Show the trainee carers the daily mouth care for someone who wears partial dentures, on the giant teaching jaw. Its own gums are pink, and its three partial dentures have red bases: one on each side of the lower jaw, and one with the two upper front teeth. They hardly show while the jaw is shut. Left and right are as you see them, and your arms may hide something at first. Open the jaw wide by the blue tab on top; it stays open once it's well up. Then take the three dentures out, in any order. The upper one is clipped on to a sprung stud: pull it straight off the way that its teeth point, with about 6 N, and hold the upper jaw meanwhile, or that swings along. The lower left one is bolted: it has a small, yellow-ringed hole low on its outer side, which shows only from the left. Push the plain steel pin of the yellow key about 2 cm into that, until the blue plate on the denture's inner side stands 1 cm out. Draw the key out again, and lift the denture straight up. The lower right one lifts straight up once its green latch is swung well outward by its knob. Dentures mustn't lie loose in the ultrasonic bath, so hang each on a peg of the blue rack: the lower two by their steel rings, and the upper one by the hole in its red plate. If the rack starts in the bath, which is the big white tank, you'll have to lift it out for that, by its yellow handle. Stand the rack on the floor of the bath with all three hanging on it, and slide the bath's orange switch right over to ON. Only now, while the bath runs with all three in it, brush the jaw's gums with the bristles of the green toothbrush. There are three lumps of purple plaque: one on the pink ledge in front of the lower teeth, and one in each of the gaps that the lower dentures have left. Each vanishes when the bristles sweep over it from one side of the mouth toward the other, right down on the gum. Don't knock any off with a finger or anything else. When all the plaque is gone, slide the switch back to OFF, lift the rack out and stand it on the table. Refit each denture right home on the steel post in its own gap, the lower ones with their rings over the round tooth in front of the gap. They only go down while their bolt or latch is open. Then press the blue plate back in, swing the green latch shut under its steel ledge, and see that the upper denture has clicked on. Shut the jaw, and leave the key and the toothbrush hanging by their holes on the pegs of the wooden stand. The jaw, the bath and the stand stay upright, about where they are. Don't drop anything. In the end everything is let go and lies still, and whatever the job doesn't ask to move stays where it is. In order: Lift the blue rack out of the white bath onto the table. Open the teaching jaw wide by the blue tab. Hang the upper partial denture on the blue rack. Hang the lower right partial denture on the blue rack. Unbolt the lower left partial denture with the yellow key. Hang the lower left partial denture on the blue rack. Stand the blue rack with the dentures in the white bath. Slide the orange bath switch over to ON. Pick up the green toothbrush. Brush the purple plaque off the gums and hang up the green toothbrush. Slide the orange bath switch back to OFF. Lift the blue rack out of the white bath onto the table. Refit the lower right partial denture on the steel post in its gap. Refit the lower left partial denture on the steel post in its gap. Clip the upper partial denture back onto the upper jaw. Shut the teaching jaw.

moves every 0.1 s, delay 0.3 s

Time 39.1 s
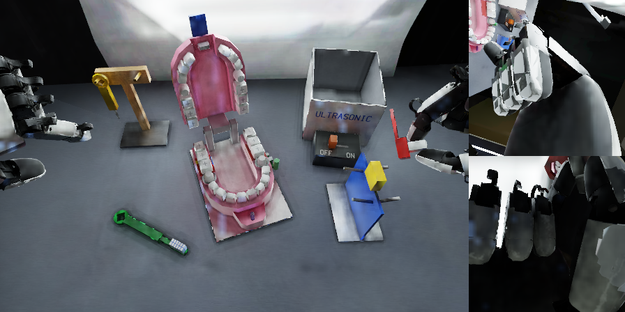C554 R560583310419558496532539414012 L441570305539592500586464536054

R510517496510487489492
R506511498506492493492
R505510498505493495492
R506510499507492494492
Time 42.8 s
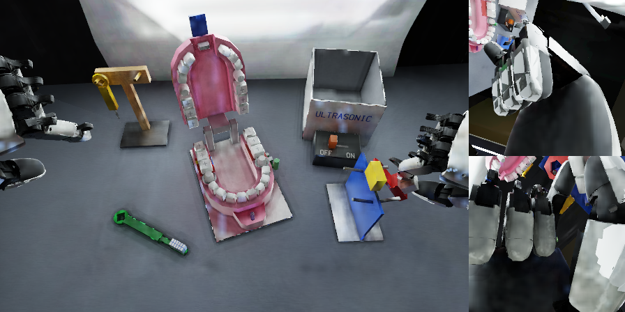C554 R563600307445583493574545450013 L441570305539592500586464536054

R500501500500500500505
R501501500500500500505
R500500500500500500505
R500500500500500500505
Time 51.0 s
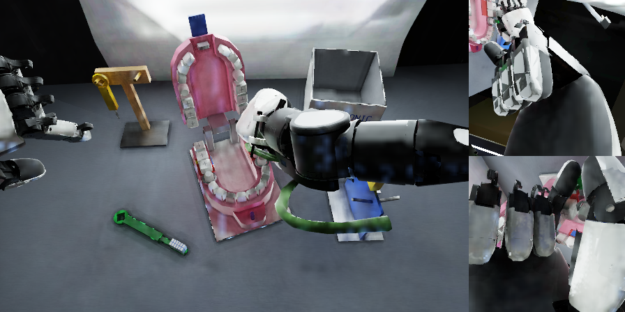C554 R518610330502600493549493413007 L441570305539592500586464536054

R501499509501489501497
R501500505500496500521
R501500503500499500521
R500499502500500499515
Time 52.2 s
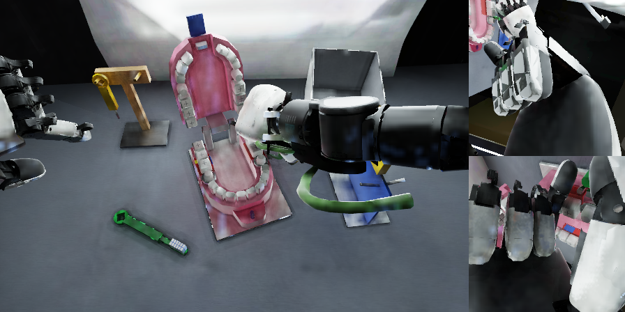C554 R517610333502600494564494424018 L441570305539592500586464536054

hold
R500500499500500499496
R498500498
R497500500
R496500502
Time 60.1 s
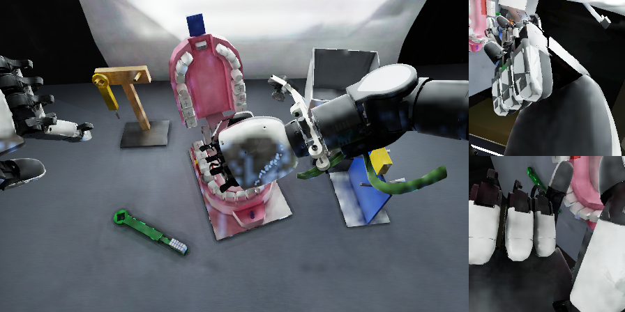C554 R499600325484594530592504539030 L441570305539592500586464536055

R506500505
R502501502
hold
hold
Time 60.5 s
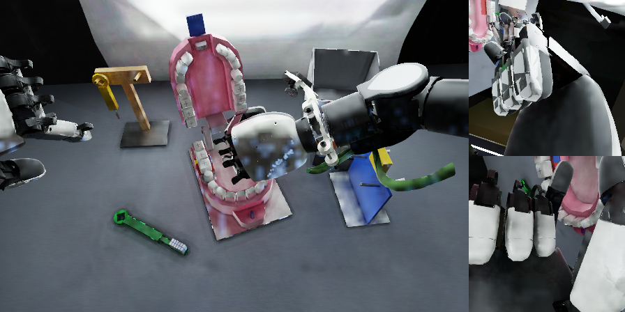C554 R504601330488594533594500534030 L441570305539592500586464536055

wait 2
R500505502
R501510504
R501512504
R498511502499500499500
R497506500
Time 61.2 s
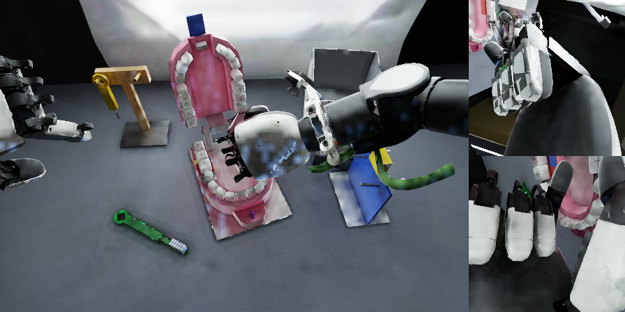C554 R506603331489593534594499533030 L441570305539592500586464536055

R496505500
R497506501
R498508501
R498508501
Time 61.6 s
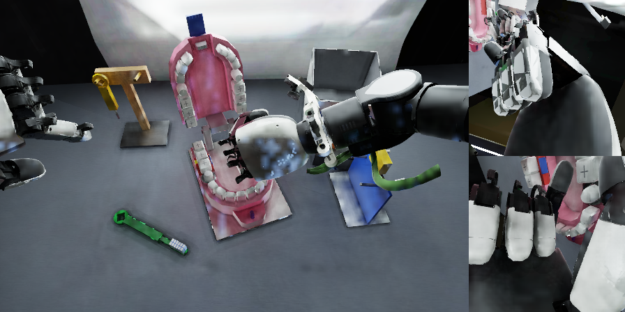C554 R505605332489594533595499533030 L441570305539592500586464536055

R498506500
R498503500500500500469
R499501500500500500469
R499501499500500500482
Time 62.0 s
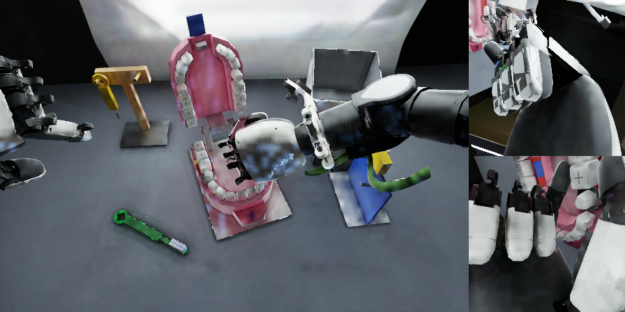C554 R505608333489594533594499533030 L441570305539592500586464536055

R500501499500500500484
R500501499500500500484
R500501500500500500484
hold
hold
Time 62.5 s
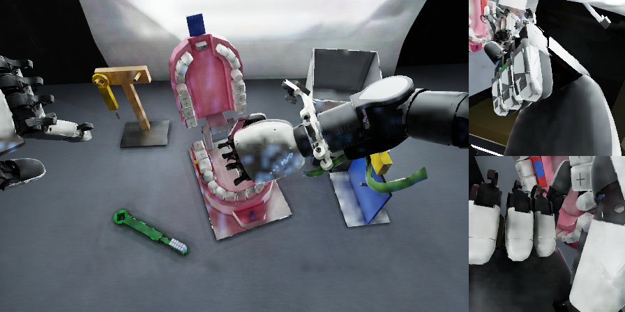C554 R505608333489594533594500533020 L441570305539592500586464536055

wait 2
R500494499
R500488499
R500479500
R500471500
R509465494496505503490
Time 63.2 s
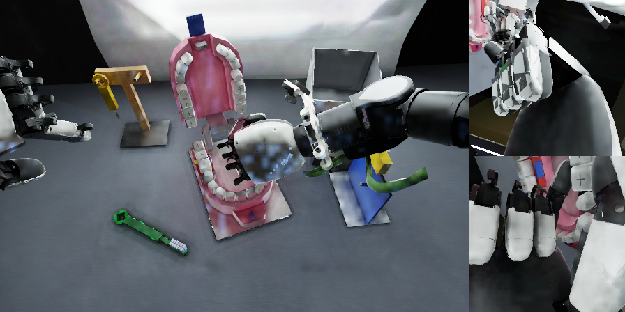C554 R505608333490594534595498533020 L441570305539592500586464536055

R517462489493511504490
R526463487491515505490
R531465488491516506490
R534466488492517507490
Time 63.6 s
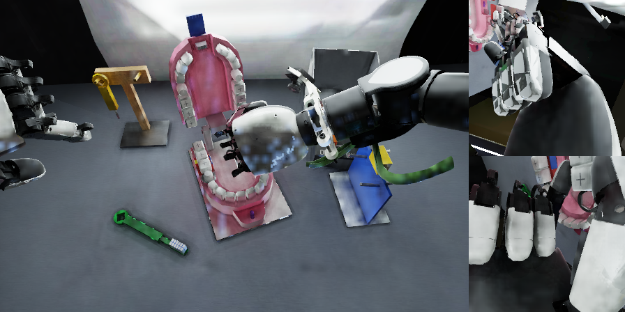C554 R506598329490596527596502526020 L441570305539592500586464536055

R534467488492517507490
R535469487491517508490
R535470488492517508490
R537473487492518508490
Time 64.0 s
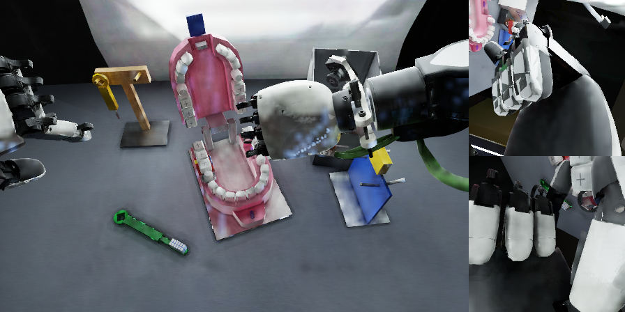C554 R517587323487598515599513504020 L441570305539592500586464536055

R537475488492517508490
R525483493495511506490
R526485493495511506490
R530486489492514508490
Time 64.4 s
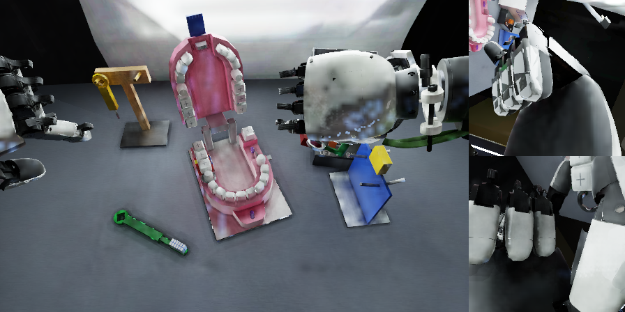C554 R527579318480598506596521483020 L441570305539592500586464536055

R534487485491515509490
R538490486490516509490
R537494486489517509490
R536496487490516509490
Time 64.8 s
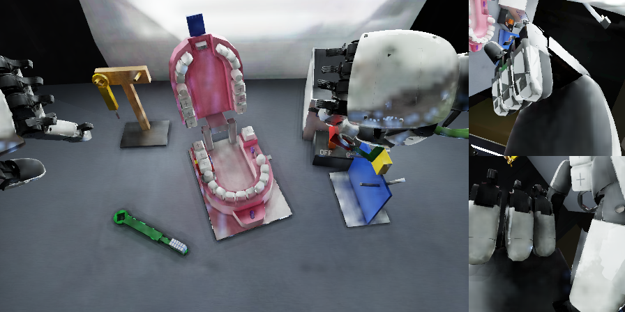C554 R538574313469595499588528463020 L441570305539592500586464536055

R531499487489515509490
R528501489489515509490
R525504492489516509490
R522507494489516509490
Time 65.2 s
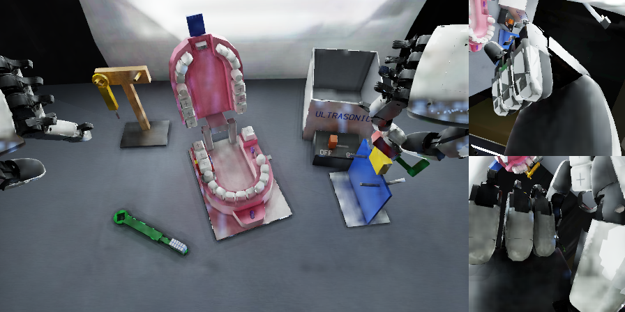C554 R549574309459591493576530443020 L441570305539592500586464536055

R519511496489515508490
R516514497489515508490
R514517499489515508490
R513520501489515509490
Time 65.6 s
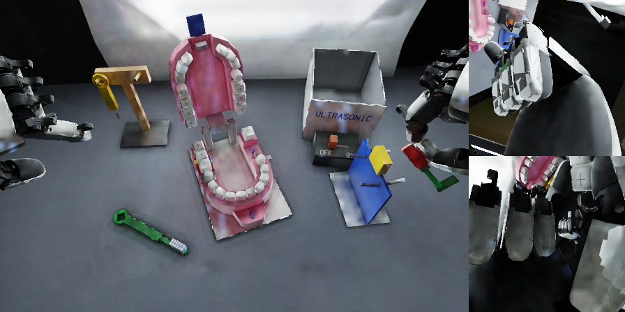C554 R559578306446583489556526421020 L441570305539592500586464536055

R509523502489514509490
R507526502489514509490
R503525502490512509490
R500523502491510509490
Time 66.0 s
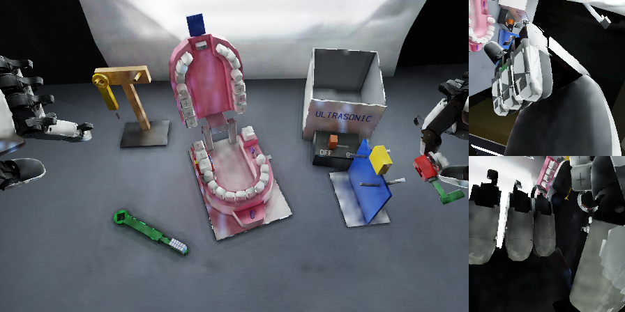C554 R566586306435575489535517408020 L441570305539592500586464536055

R499518503493508508490
R499510503497504504490
R498507503498503504490
R497507503498504505490
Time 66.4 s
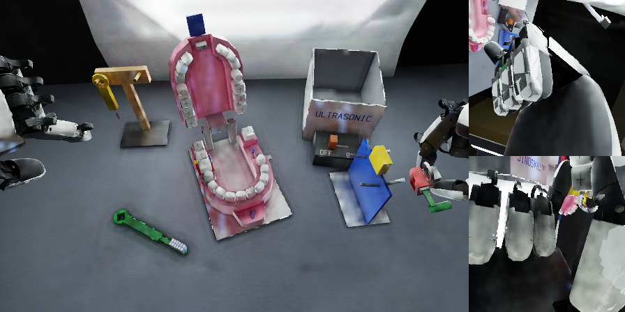C554 R567595306426566490520506402020 L441570305539592500586464536055

R498507504498504504490
R498506503498504504490
R497506502498504504490
R498506502498503504490
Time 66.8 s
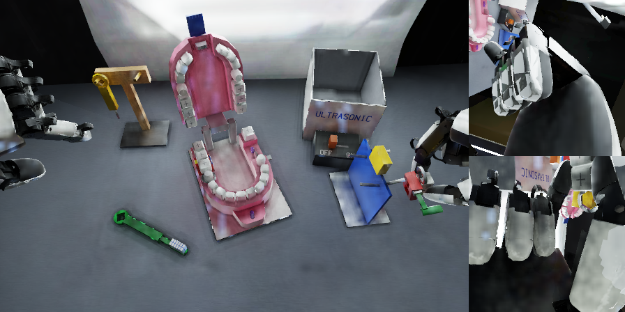C554 R567598306423563491515504401020 L441570305539592500586464536055

R497506503498503504490
R499503503499502502490
R499500503
R499498502
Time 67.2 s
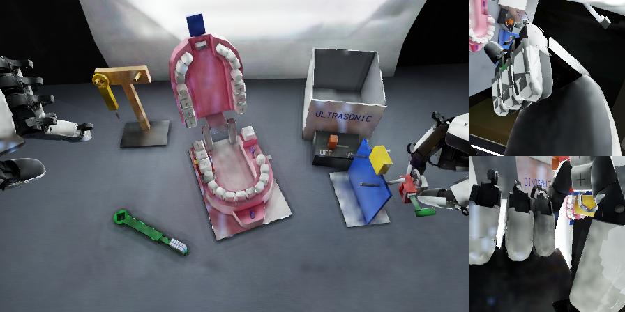C554 R566601307420559492510500401020 L441570305539592500586464536055

R499497502
R499497502
R499498502
R499498502
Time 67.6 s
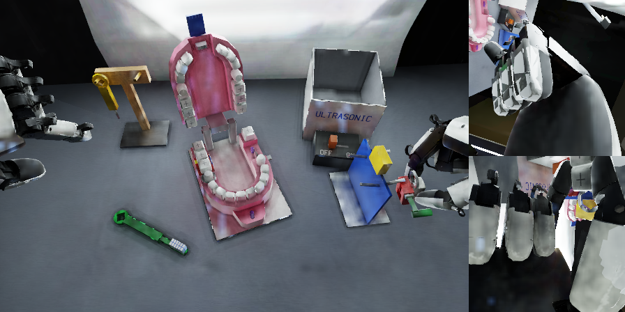C554 R566602307419558492510499400020 L441570305539592500586464536055

R499498502
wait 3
R496501500501496501490
R492502501501492502490
R492504501501494501490
R493505501
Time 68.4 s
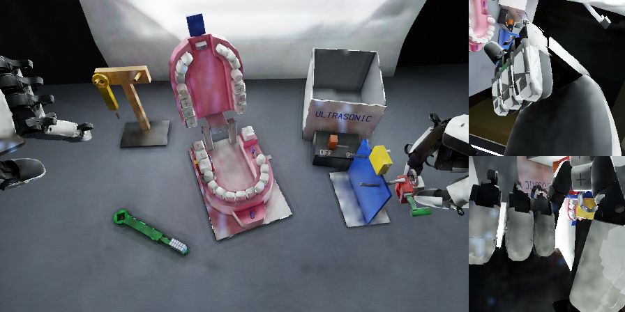C554 R566601307418557491511500401020 L441570305539592500586464536055

R492504499
R492503499
R493503498
R493505497
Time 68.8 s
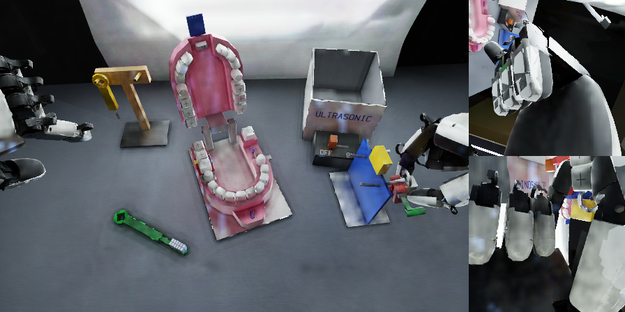C554 R563602308419557488516502401020 L441570305539592500586464536055

R494507497
R494507497
R496505498
R498502499
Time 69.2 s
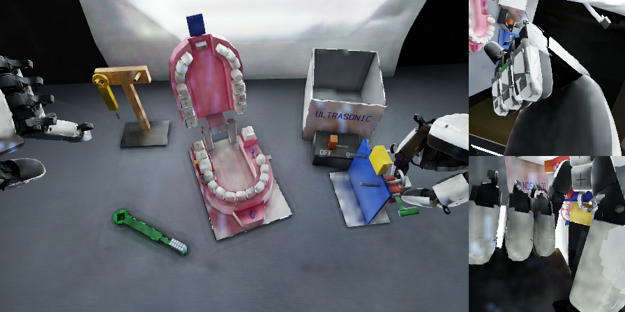C554 R561604308419557488516502401020 L441570305539592500586464536055

hold
hold
hold
R500501499500500500517
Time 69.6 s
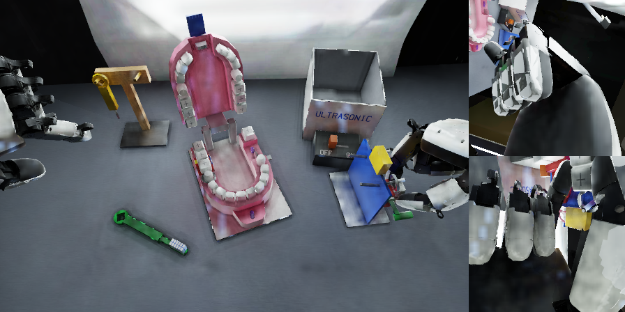C554 R560605307418556487516501401020 L441570305539592500586464536055

R500501499500500500517
R500500499500500500514
R500501499500500500509
R500501499500500499507
R500501499500500499505
R500500499500500500505
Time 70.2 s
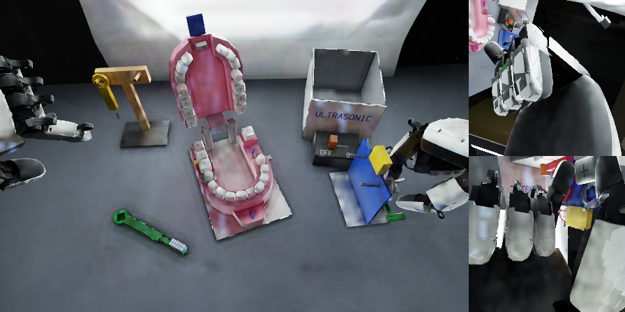C554 R560604307418556488516502401026 L441570305539592500586464536055

R500500499500500500505
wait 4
R512491502 L499504512506502504496
R523482503501499499500 L497508524513504508500
R522484505502499497500 L498507519509502506500
R517477506507497492505 L499509519509502506494
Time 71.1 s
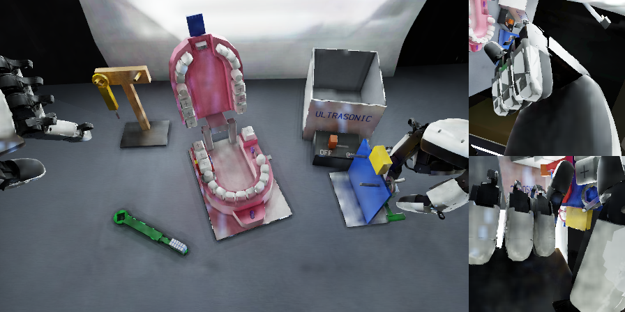C554 R560604307418555487516501401028 L441570306537593503587464534055

R511469504510493489505 L498509525513504508494
R504462504512491488510 L498512530515505509490
R503459507513491488509 L498513530515505510492
R499458508513490490515 L499514530514504509488
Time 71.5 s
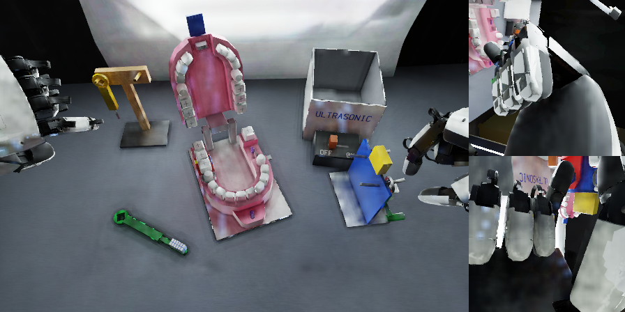C554 R566597307424563486522505403028 L440572315527595518592469524051

R498459509513489490513 L499514530515504509491
R496461512514489490518 L499514531515505509489
R495463514515490491515 L500515530514505509493
R494468513516491492516 L500514530515505510493
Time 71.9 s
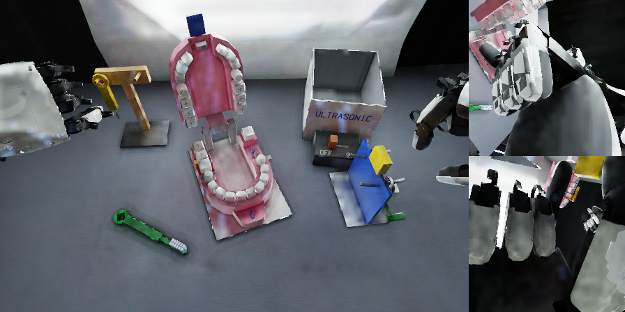C554 R565582310437576487540518410037 L438576328515591538597479512037

R494475512515492492512 L500513528514504509500
R496484507509495495509 L501510519508503505500
R497489506508496497508 L501509515506502504500
R498491505509496496507 L501507515508503504500
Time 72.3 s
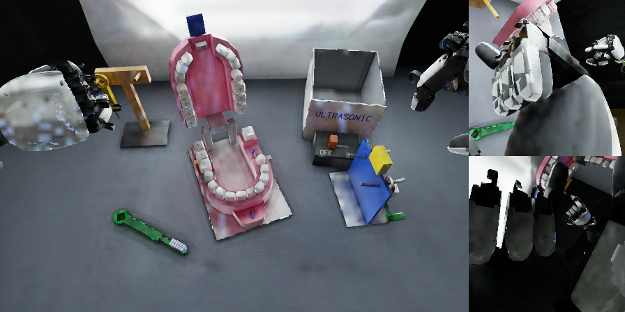C554 R562571314447584495553528420048 L436580338506584555599490503029

R496491503507497497506 L500506515507502504500
R495492502506497498505 L501507511505502504500
R497494503505497498505 L501505509505502503500
R499496502 L501503505503501501500
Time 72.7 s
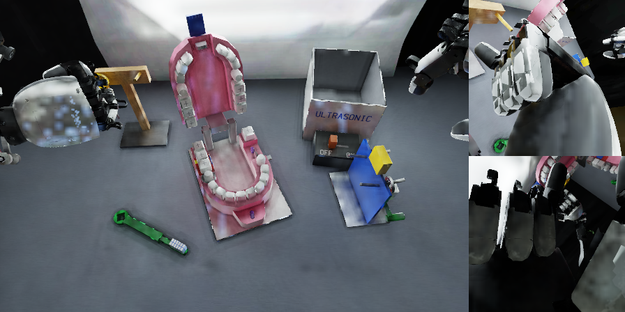C554 R561567316452588502560534428053 L436583345502577564600498499028

R499495503505498499500 L501502502
R498493504508497498500
R497493502507497498500
R496494502507497497500
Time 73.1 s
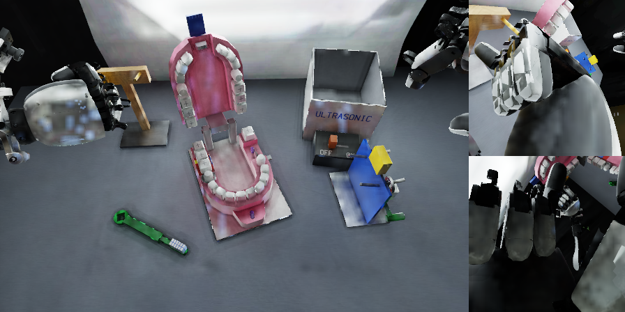C554 R560565317455589506563536431053 L436584347501574567600501497028

R498496502505498498500
R498497500
hold
hold
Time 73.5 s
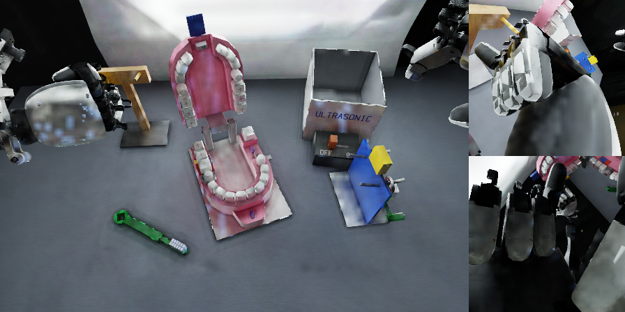C554 R559563318458590514567541438053 L436584347502574567600500497028

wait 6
L499505505
L499510509500499500500
L500512510
L502512508
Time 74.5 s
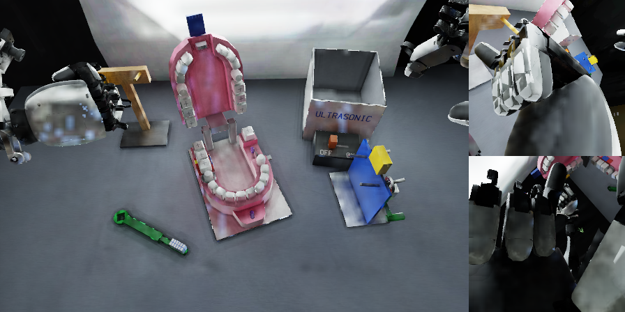C554 R559562318458590514567541439053 L436584347502574568600500497028

L502509506
L502508505
L502507505
L501505503500500500474
